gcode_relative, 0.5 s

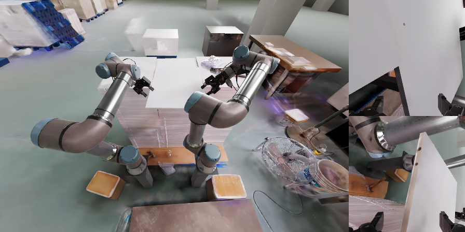R 339 -231 43, -22 76 -61, -17 59 79, 88. L 331 146 37, -25 -69 -68, -23 -64 74, 88. Camera -340 -4 567, 66 -2 -75, -2 -100 1

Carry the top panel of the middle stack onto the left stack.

T1 G91 G1 X-0.4 Y-0.1 Z0.1 A0.0 B-0.1 C-0.2 S17.5
T2 G91 G1 X-0.4 Y0.0 Z0.6 A0.0 B0.0 C0.0 S17.5
